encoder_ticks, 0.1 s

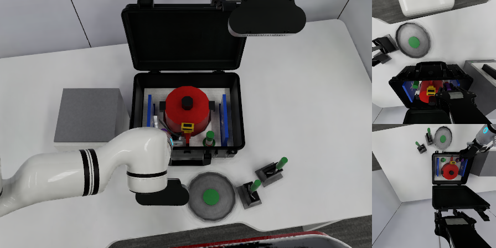R joints 91 85 -128 -45 68 80 -131, 557 -113 370, 47 -5 -88, 10 99 0, 47. L joints -67 -107 158 76 -30 -62 90, 413 45 110, 50 -6 -86, 10 99 -1, 19. Camera 107 26 827, 42 -5 -91, -11 -99 0
3078,3013,588,1534,2821,2960,554,47,1286,836,3848,2909,1707,1348,3071,19

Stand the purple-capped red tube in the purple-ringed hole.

3078,3013,588,1534,2821,2960,554,48,1295,822,3853,2888,1719,1360,3070,0
